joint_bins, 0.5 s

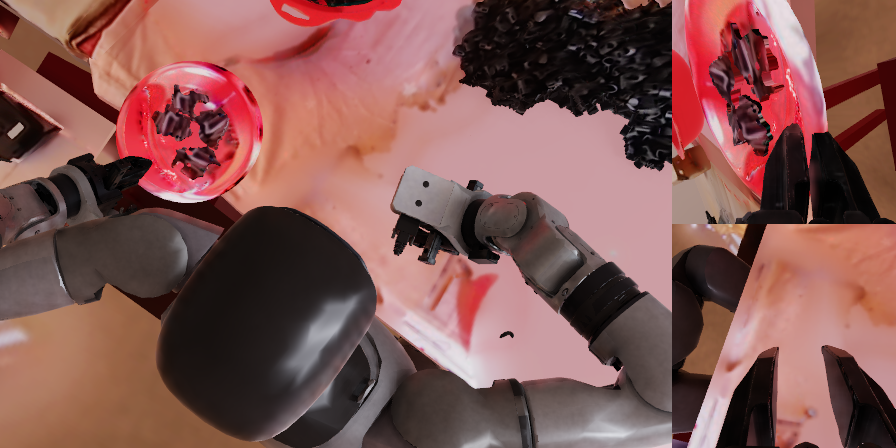R joints -86 -63 85 -31 60 30 32, 176 -7 121, -19 58 -79, 96 29 -2, 25. L joints 72 50 20 -10 57 -29 23, 56 277 39, 71 -20 -67, -65 18 -74, 2. Camera -13 -57 1072, 14 11 -98, 61 -80 0

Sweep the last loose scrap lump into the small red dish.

128 124 128 127 130 128 127 76 114 136 128 122 108 135 102 0
